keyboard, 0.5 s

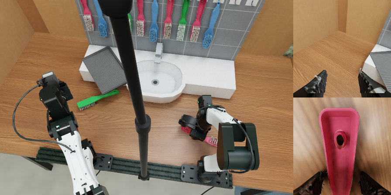R 229 967 375, -9 100 4, 41 0 91, 43. L -370 695 476, -44 26 86, 89 0 46, 45. Camera 981, 0 86 51, 100 0 0

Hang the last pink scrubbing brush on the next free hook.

R> r1 w2 i1 x18
